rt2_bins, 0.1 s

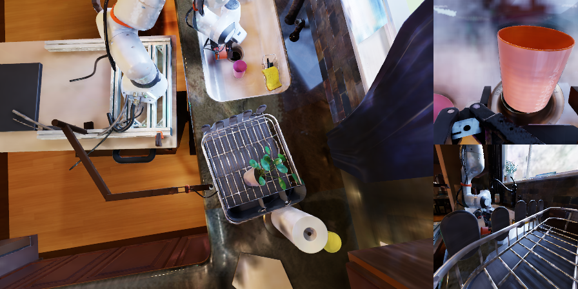R 376 263 -178, 0 0 -100, -12 99 0, 88. Camera 307 -440 965, 0 14 -99, 100 -2 -1

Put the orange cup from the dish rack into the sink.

0 128 128 143 128 128 128 0
